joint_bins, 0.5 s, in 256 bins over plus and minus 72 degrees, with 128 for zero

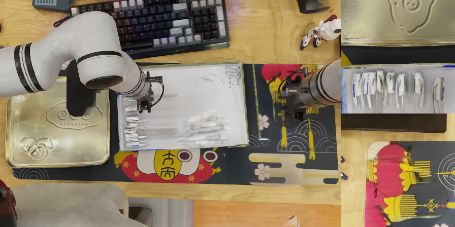R joints 9 53 -105 -97 -97 -83 -78, 233 -421 90, 0 0 -100, -100 -4 0, 18. L joints -98 -124 131 47 -74 -78 -169, 257 -124 38, 0 -8 -100, 100 4 0, 8. Camera 149 -202 714, 10 4 -99, 0 -100 -4

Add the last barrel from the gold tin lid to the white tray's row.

128 128 128 128 128 128 128 72 131 124 135 127 128 135 125 0
